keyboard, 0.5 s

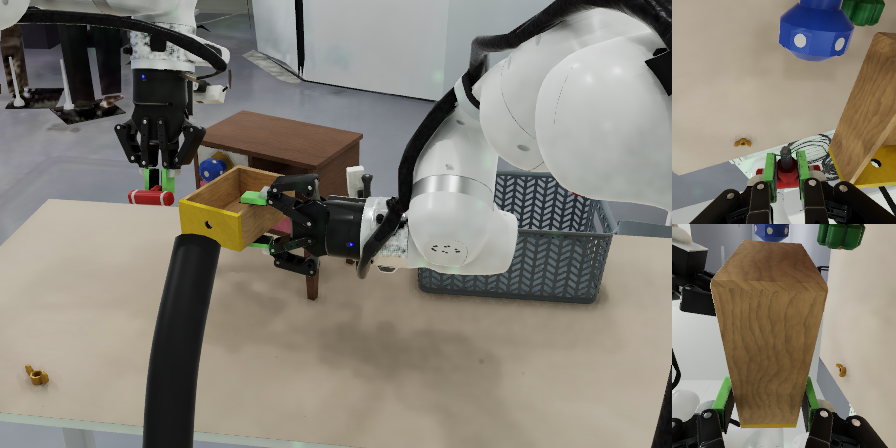R -116 471 913, -97 0 24, 0 100 0, 53. L -247 452 980, -3 94 -35, 94 -10 -33, 18. Camera 671, 0 46 89, 100 0 0

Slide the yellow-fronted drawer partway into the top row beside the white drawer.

R> d15 w24 x40 L> x18
